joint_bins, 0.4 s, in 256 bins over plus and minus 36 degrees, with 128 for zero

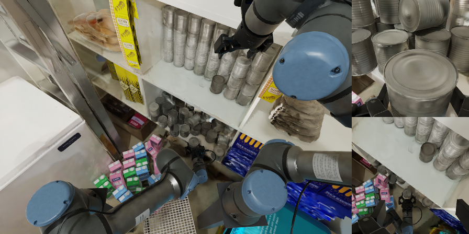R joints -43 -53 -111 -86 69 43, 371 -239 423, 47 -2 -88, 0 -100 3, 88. L joints -143 -207 -45 37 139 -28, 471 -218 -409, 93 1 -38, 1 -100 -1, 75. Camera -104 -16 767, 57 -6 -82, -5 -100 4

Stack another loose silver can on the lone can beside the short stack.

128 128 128 128 128 128 255 126 131 122 130 130 126 116
